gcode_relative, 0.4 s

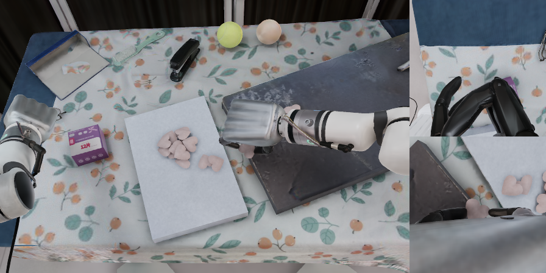R 384 -4 72, -7 7 -100, 24 97 5, 30, tips -13 96 121, -24 123 139, -27 82 85, -45 82 84, -55 84 62. L 371 417 105, -13 11 -99, 99 -2 -13, 52, tips 31 87 124, 48 130 135, 39 81 78, 58 80 75, 65 81 53. Camera 21 16 740, 50 8 -86, 4 -100 -7

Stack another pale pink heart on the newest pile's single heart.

T1 G91 G1 X21.3 Y-55.0 Z0.6 A0.9 B0.7 C-1.3 S13.2
T2 G91 G1 X0.0 Y0.0 Z0.0 A0.0 B0.0 C0.0 S55.5
